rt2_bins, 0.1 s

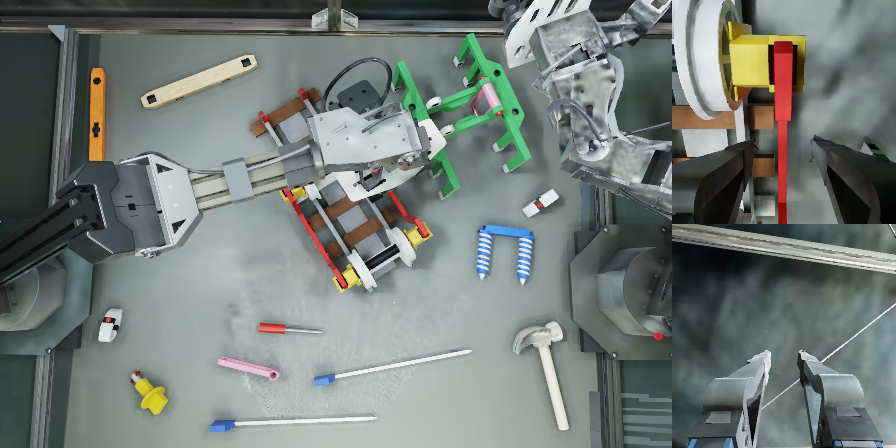R 323 -148 405, 96 28 0, -4 13 99, 25. L 162 -83 50, 1 -1 -100, 54 -84 1, 36. Camera -4 0 845, 13 -1 -99, 1 -100 1

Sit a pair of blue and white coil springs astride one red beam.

0 128 128 128 128 128 128 158 128 134 138 128 130 129 115
